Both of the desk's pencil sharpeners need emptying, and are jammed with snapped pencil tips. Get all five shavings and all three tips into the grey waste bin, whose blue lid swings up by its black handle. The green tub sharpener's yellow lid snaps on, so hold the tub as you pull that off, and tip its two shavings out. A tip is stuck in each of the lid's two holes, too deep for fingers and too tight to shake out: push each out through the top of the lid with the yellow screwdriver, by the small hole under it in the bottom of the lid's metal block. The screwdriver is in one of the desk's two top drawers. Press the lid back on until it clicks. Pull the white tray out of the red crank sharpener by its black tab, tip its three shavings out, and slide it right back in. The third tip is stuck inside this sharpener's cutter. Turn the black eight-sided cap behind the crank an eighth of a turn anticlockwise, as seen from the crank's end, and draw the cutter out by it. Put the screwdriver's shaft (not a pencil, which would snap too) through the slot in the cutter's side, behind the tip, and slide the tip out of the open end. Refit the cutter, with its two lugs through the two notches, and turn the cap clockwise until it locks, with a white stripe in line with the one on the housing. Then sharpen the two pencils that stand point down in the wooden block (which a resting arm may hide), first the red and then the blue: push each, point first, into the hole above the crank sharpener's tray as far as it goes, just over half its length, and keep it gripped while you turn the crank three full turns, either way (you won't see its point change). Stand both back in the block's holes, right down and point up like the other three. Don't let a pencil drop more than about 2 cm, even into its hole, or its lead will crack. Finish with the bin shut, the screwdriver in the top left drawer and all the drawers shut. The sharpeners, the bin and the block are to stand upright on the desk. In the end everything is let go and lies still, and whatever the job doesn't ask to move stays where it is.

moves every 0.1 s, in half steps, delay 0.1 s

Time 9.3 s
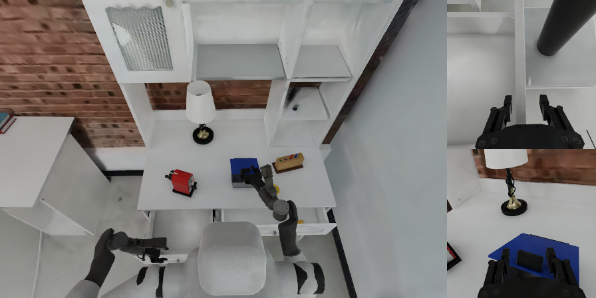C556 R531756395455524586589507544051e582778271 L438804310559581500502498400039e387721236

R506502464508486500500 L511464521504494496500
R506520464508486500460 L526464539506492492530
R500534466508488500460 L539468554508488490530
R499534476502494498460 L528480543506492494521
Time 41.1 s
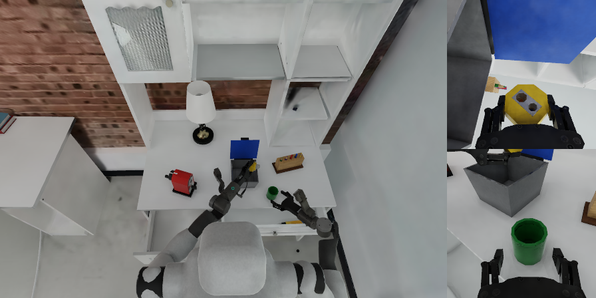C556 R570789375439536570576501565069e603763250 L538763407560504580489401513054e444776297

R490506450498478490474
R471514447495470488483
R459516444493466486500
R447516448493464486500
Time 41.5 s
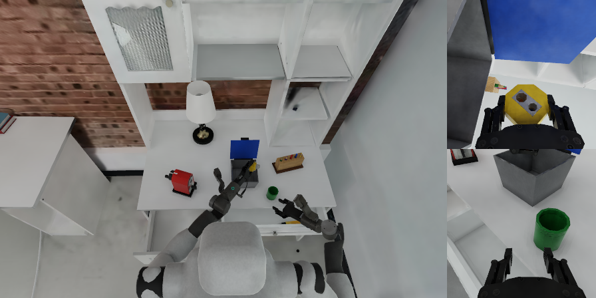C556 R567790365431542558564498577044e607758247 L538763407560504580489401513054e444776297

R440516455493464486500
R461508476496478492500
R457506480498478492500
R445510475496470490500
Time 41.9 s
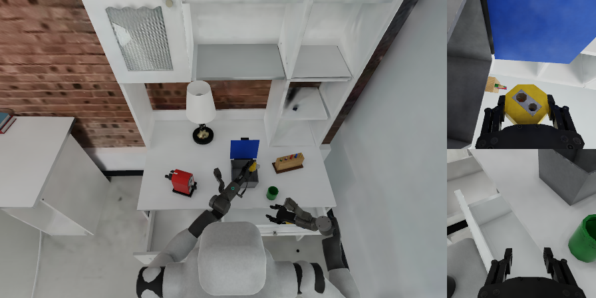C556 R557793357424550542546497588044e613755251 L538763407560504580489401513054e444776297

R455506480498476494500
R455506482498476492500e528482541
R441510475495470488500e533480554
R453506482498478492500
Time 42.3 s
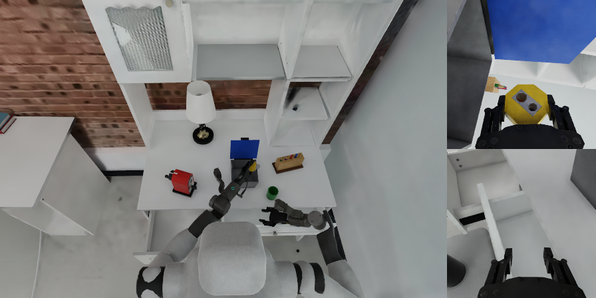C556 R547796353421556526529497596044e617753258 L538763407560504580489401513054e444776297

R457504482498478494500
R457508480496476492500
R457506482498478492500e512492549
R471504489500486494500e514486535
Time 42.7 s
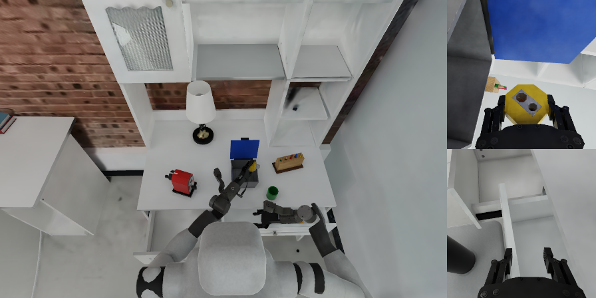C556 R538797348421560512513498599044e620752267 L538763407560504580489401513054e444776297

R479502489500488494500
R479502489498488496500
R479500489498490496500
R484502493500492498500e507490524
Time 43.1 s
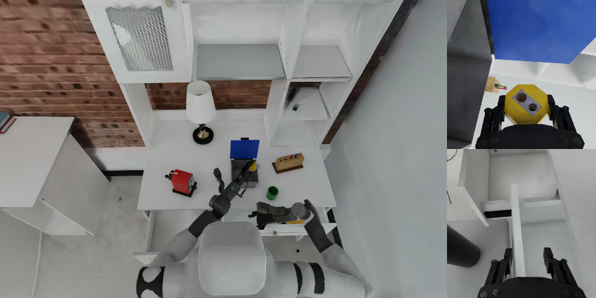C556 R533798346423563504505499600044e621751273 L538763407560504580489401513054e444776297

R486500493500492498500e511484523
R490502492500492496500
R488502495500494496500
R488502493500494498500
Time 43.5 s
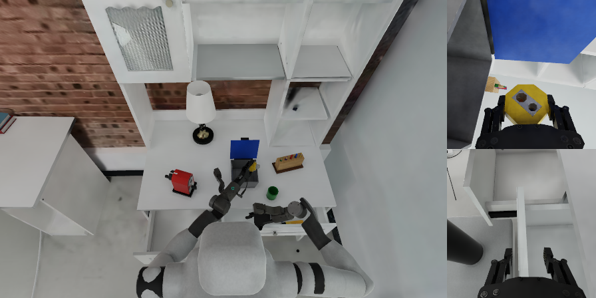C556 R531799344424565500500500600044e622750276 L538763407560504580489401513054e444776297

R490498494
R496498498e509488514
Re509486514
hold
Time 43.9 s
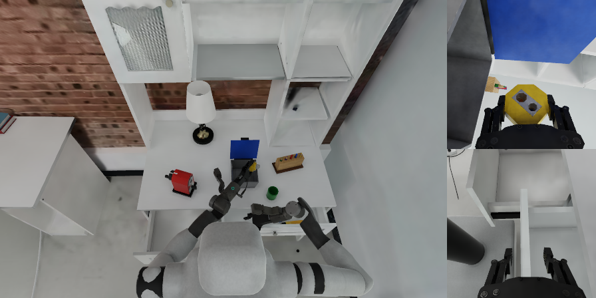C556 R529799343424565498498500600044e622750278 L538763407560504580489401513054e444776297

hold
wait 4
R500512500
R500526500
R500536500
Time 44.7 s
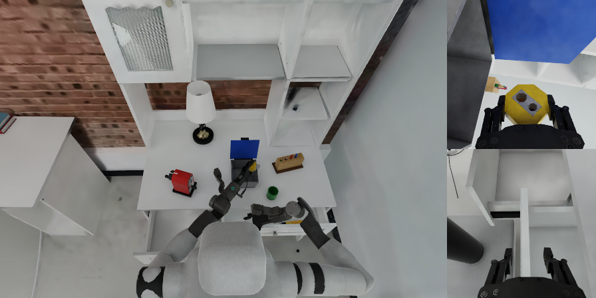C556 R529800344424565498497499600044e622749278 L538763407560504580489401513054e444776297

R500538500
R502538498e496504508
R502538498e498502508
R502524500498500498467
